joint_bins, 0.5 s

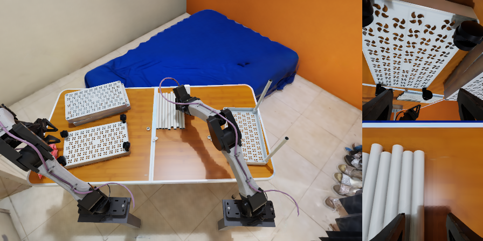R joints 32 145 113 -18 18 21, 560 -27 43, 68 5 -73, 7 -100 -1, 38. L joints 53 122 107 -88 27 -63, 277 555 150, 25 -43 -87, 87 49 1, 61. Camera -137 -37 947, 53 2 -85, 2 -100 -1

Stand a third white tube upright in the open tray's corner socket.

128 131 128 128 128 129 107 128 128 128 128 128 128 175
